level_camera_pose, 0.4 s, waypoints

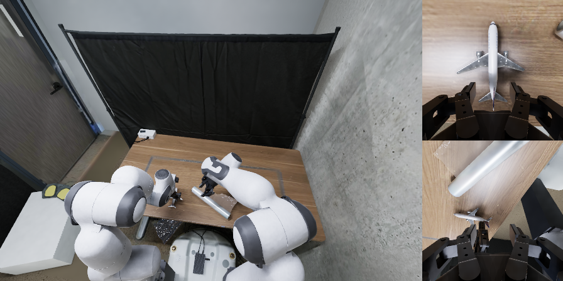R -25 960 498, -53 84 -13, 23 0 -97, 50. L -221 1087 501, 1 100 6, 100 -1 -9, 50. Camera 1151, 2 72 69, 100 -3 0
R494740375447584487523500403050 L445772375501600506600499491050

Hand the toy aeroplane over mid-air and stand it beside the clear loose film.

L445781376500600507600500492037
